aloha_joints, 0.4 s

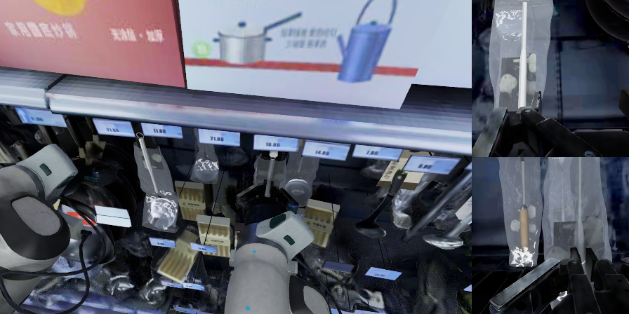R joints -18 -67 65 -172 12 193 49, 418 -77 1124, 98 -1 -20, 1 100 2, 12. L joints 28 -72 -25 -170 -68 147 54, 401 328 1138, 85 -3 -53, 4 100 0, 84. Camera -10 -68 1605, 72 11 -69, 16 -99 0
[0.489, -1.249, -0.439, -2.972, -1.191, 2.573, 0.939, 0.95, -0.319, -1.168, 1.132, -2.997, 0.205, 3.360, 0.847, 0.13]

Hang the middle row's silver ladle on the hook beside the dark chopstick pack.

[0.489, -1.249, -0.439, -2.972, -1.192, 2.572, 0.940, 0.96, -0.299, -1.123, 1.117, -3.015, 0.194, 3.375, 0.810, 0.00]
